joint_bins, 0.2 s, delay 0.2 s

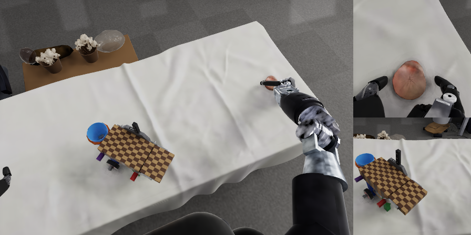R joints -64 -52 120 -27 -137 13 -29, 465 -586 15, 61 -19 -76, -30 -95 0, 77, tips 28 -10 146, 18 88 142, 2 26 75, -14 30 76, -32 34 79. L joints -73 82 -96 -81 18 18 38, 474 379 134, 79 -13 -60, 61 5 79, 36, tips -16 18 141, -5 78 137, 6 33 70, 22 35 69, 39 39 70. Camera 125 -7 764, 41 -18 -89, -39 -92 1

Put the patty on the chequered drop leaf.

130 131 128 133 128 129 129 188 128 128 128 128 128 128 128 128 128 128 128 128 128 128 128 128 128 128 128 128 128 128 98 128 128 128 128 128 128 128 128 128 128 128 128 128 128 128
